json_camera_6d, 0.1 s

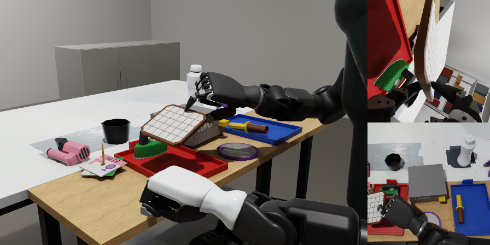R 5 -22 798, -90 42 6, -38 -73 -57, 7, tips 20 78 203, 16 109 200, 3 69 135, -20 76 137, -43 84 138. L -54 145 612, -62 44 65, -58 -81 -1, 16, tips 7 94 183, 9 132 180, 20 97 133, 42 104 129, 65 111 125. Camera 349, 0 -96 -29
{"right": {"position": [0.005, -0.022, 0.798], "rotation": [0.192, 0.538, -0.821, -0.380, -0.730, -0.567], "gripper": 0.007, "thumb": [0.020, 0.078, 0.203], "index": [0.016, 0.109, 0.200], "middle": [0.003, 0.069, 0.135], "ring": [-0.020, 0.076, 0.137], "little": [-0.043, 0.084, 0.138]}, "left": {"position": [-0.054, 0.145, 0.612], "rotation": [-0.521, 0.386, -0.761, -0.582, -0.813, -0.013], "gripper": 0.016, "thumb": [0.007, 0.094, 0.183], "index": [0.009, 0.132, 0.180], "middle": [0.020, 0.097, 0.133], "ring": [0.042, 0.104, 0.129], "little": [0.065, 0.111, 0.125]}}

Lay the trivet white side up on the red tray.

{"right": {"position": [0.004, -0.010, 0.801], "rotation": [0.180, 0.545, -0.819, -0.391, -0.725, -0.568], "gripper": 0.000, "thumb": [0.021, 0.077, 0.203], "index": [0.016, 0.109, 0.200], "middle": [0.003, 0.069, 0.135], "ring": [-0.020, 0.076, 0.137], "little": [-0.043, 0.084, 0.138]}, "left": {"position": [-0.054, 0.145, 0.612], "rotation": [-0.521, 0.386, -0.761, -0.582, -0.813, -0.014], "gripper": 0.020, "thumb": [0.007, 0.094, 0.183], "index": [0.009, 0.132, 0.180], "middle": [0.020, 0.097, 0.133], "ring": [0.042, 0.104, 0.129], "little": [0.065, 0.111, 0.125]}}
